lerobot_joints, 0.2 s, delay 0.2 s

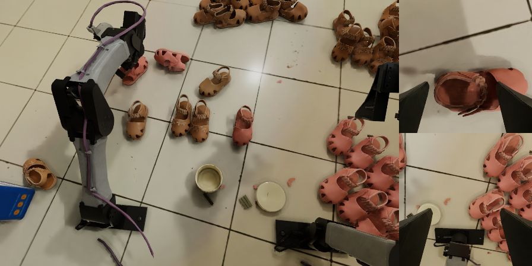R joints -10 85 109 -87 -6 -9, 274 -345 304, 47 3 -88, 2 -100 -2, 86. L joints -4 139 123 -51 -45 -59, 544 373 73, 32 69 -64, 91 -42 -1, 85. Camera 57 0 707, 34 8 -94, 9 -99 -5
{"right_j1.pos": -9.6, "right_j2.pos": 84.6, "right_j3.pos": 109.3, "right_j4.pos": -87.0, "right_j5.pos": -6.1, "right_j6.pos": -9.0, "right_grip.pos": 99, "left_j1.pos": -4.0, "left_j2.pos": 139.4, "left_j3.pos": 123.4, "left_j4.pos": -51.1, "left_j5.pos": -45.5, "left_j6.pos": -59.0, "left_grip.pos": 97}

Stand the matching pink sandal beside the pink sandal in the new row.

{"right_j1.pos": -9.6, "right_j2.pos": 84.6, "right_j3.pos": 109.3, "right_j4.pos": -87.0, "right_j5.pos": -6.1, "right_j6.pos": -9.0, "right_grip.pos": 100, "left_j1.pos": -4.0, "left_j2.pos": 139.9, "left_j3.pos": 121.9, "left_j4.pos": -50.3, "left_j5.pos": -44.1, "left_j6.pos": -58.1, "left_grip.pos": 73}
